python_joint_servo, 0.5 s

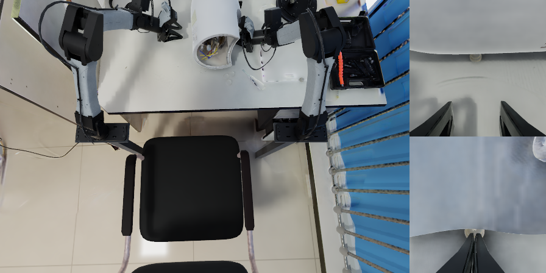R joints 16 131 67 19 -56 -38, 417 -138 12, 16 91 -39, 98 -18 -2, 3. L joints -21 130 84 -7 51 46, 433 96 48, 8 -86 -50, -100 -9 -1, 44. Camera -209 -15 879, 22 0 -98, 0 -100 0
right.servo_j([0.273, 2.279, 1.163, 0.330, -0.975, -0.668])
right.gripper.move(0.003)
left.servo_j([-0.366, 2.273, 1.470, -0.116, 0.893, 0.800])
left.gripper.move(0.044)

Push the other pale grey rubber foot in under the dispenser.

right.servo_j([0.291, 2.300, 1.191, 0.361, -0.948, -0.628])
left.gripper.move(0.045)
